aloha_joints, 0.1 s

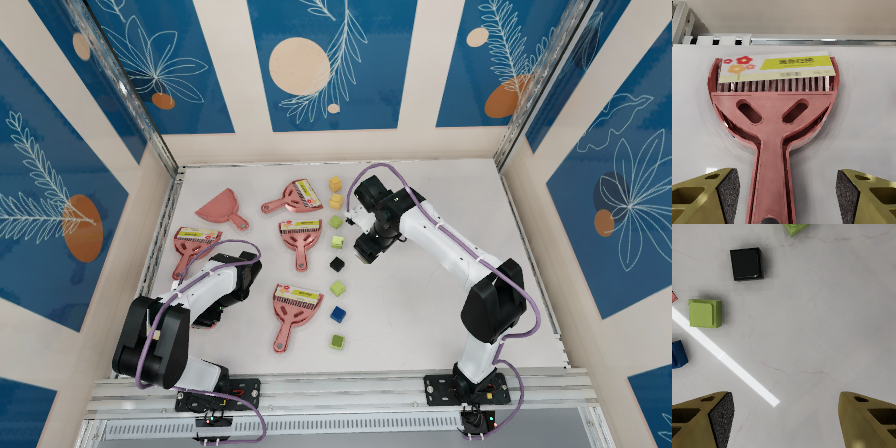R joints 34 103 96 -70 -2 -10, 314 -87 159, 16 15 -98, 70 -71 0, 53. L joints -17 85 45 -69 -47 -116, 189 373 83, -1 76 -65, 100 2 1, 50. Camera -140 6 974, 55 0 -84, -2 -100 -1
[-0.297, 1.489, 0.789, -1.208, -0.812, -2.024, 0.54, 0.597, 1.795, 1.671, -1.222, -0.035, -0.178, 0.57]

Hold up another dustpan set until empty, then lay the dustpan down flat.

[-0.297, 1.489, 0.785, -1.236, -0.802, -2.035, 0.54, 0.600, 1.782, 1.676, -1.254, -0.036, -0.177, 0.58]
